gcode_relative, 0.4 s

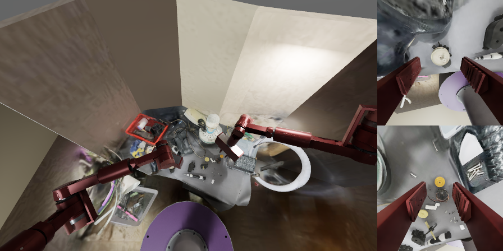R 543 -236 57, 0 -1 -100, -78 -63 1, 37. L 470 104 78, 0 0 -100, -36 -93 0, 60. Base. Camera 263 -2 866, 52 0 -85, 0 -100 1

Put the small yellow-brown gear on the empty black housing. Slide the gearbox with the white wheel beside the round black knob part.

T1 G91 G1 X0.0 Y4.7 Z-30.4 A-0.2 B-0.4 C4.8 S35.2
T2 G91 G1 X0.1 Y-0.6 Z-30.8 A-0.1 B0.5 C-0.6 S60.2
